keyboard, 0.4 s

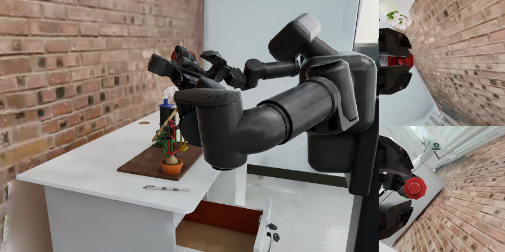R 31 76 1190, -68 -33 -66, -62 74 27, 47. L -49 53 1070, -26 -27 93, 44 -89 -14, 16. Camera 423, 0 27 96, 100 0 0

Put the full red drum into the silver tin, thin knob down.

R> a7 s8 x7 L> d1 f1 x16
